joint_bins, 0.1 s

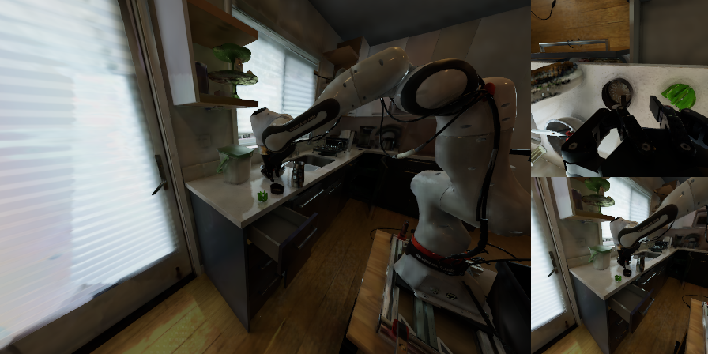R joints 41 19 -29 -101 -15 114 22, 620 79 129, 3 -38 -92, 5 92 -38, 40. Camera 159 659 413, 63 -69 -36, -74 -68 1

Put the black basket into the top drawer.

124 127 128 128 135 131 121 117
